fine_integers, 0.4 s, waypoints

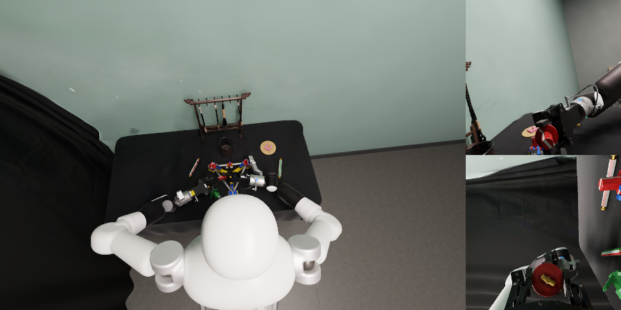R 419 43 149, 17 98 9, -12 11 -99, 41. L 389 108 150, 42 -90 10, -88 -43 -20, 32. Camera 0 -2 1267, 44 0 -90, -5 -100 -2
41934,4278,14933,-14661,2269,-220,4136,38941,10762,15023,13751,-10829,17256,3176

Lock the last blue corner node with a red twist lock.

41927,4283,14911,-14681,2271,-204,0,40626,7135,15365,13623,-11078,17509,3226
